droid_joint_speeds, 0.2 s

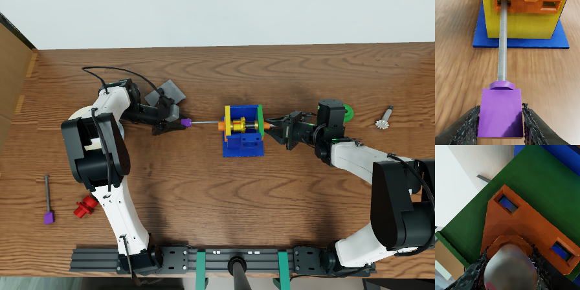R joints 5 104 45 17 -52 92, 384 -94 97, 41 81 -41, -69 -1 -72, 27. L joints 10 134 96 -67 58 107, 411 180 68, 2 -85 -53, -100 -2 0, 26. Camera 68 33 799, 34 4 -94, 0 -100 -4

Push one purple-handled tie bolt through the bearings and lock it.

[0.00, 0.00, 0.00, 0.00, 0.00, 0.00, 0.73, -0.07, -0.06, -0.09, 0.14, 0.02, -0.12, 1.00]
